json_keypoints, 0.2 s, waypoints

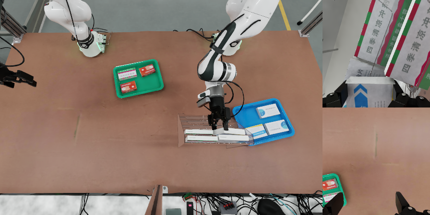R 533 -553 452, -8 1 -100, 4 -100 -1, 89. L 698 299 287, 100 0 1, 1 -35 -94, 73. Camera 848 28 1052, -34 -1 -94, 0 100 -1
{"right": {"points": [543.3, -553.2, 571.5, 531.1, -497.9, 452.4, 535.2, -607.2, 451.5]}, "left": {"points": [577.7, 298.5, 285.4, 698.3, 282.5, 243.4, 697.0, 314.8, 330.8]}}

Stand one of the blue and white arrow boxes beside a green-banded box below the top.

{"left": {"points": [571.8, 303.6, 285.9, 691.7, 293.5, 261.5, 691.8, 314.0, 309.9]}}
